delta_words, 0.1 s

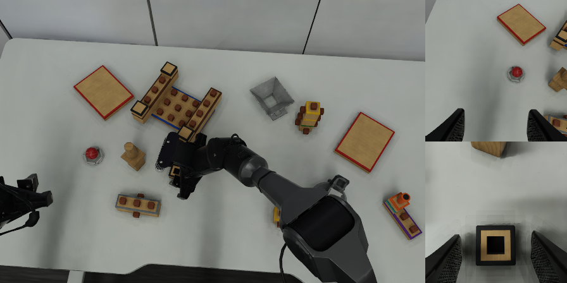R -80 926 330, -48 87 13, 26 0 97, 57. L -336 688 225, -3 73 68, 100 -1 6, 51. Camera 943, 0 92 40, 100 0 0

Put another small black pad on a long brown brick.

R left 1 down 2 tipaway 0 open 1 L right 0 tipaway 0 open 1
